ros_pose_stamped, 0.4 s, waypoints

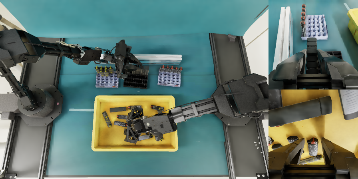R -98 46 15, 7 34 -94, -98 21 0, 31. L 172 -10 92, -10 -91 -39, -99 12 -2, 20. Camera -158 24 806, 29 -1 -96, 0 -100 1
right_pose: {position: {x: -0.0983, y: 0.0458, z: 0.0150}, orientation: {x: -0.618, y: 0.766, z: 0.110, w: 0.137}}
right_gripper: {position: 0.0307}
left_pose: {position: {x: 0.1716, y: -0.0102, z: 0.0917}, orientation: {x: 0.547, y: -0.630, z: 0.373, w: 0.407}}
left_gripper: {position: 0.0199}

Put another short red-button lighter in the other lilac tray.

right_pose: {position: {x: -0.0997, y: 0.0440, z: 0.0130}, orientation: {x: -0.619, y: 0.766, z: 0.107, w: 0.135}}
right_gripper: {position: 0.0042}
left_pose: {position: {x: 0.1717, y: -0.0103, z: 0.0919}, orientation: {x: 0.547, y: -0.629, z: 0.373, w: 0.407}}
left_gripper: {position: 0.0041}
